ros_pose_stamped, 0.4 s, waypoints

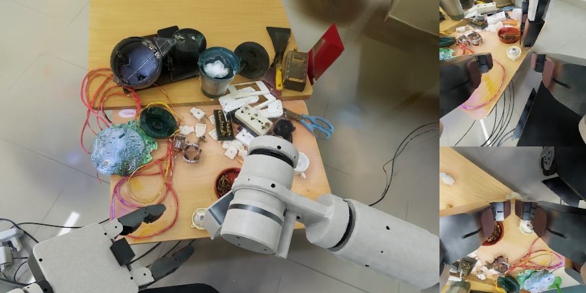R 391 -198 10, 1 0 -100, -51 86 0, 22. L 369 -63 76, 40 -68 -62, -87 -50 0, 102. Base. Camera 235 -68 813, 42 -15 -90, -10 -99 12
right_pose: {position: {x: 0.3910, y: -0.1975, z: 0.0100}, orientation: {x: -0.264, y: 0.965, z: 0.000, w: 0.004}}
right_gripper: {position: 0.0224}
left_pose: {position: {x: 0.3693, y: -0.0626, z: 0.0759}, orientation: {x: 0.778, y: -0.450, z: 0.380, w: 0.218}}
left_gripper: {position: 0.1017}
base: {forward: 0.0000, left: 0.0000, turn_left: 0.000}

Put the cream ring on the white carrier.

right_pose: {position: {x: 0.3891, y: -0.1994, z: 0.0044}, orientation: {x: -0.247, y: 0.969, z: 0.000, w: 0.005}}
right_gripper: {position: 0.0212}
left_pose: {position: {x: 0.3693, y: -0.0627, z: 0.0759}, orientation: {x: 0.777, y: -0.450, z: 0.381, w: 0.219}}
left_gripper: {position: 0.1014}
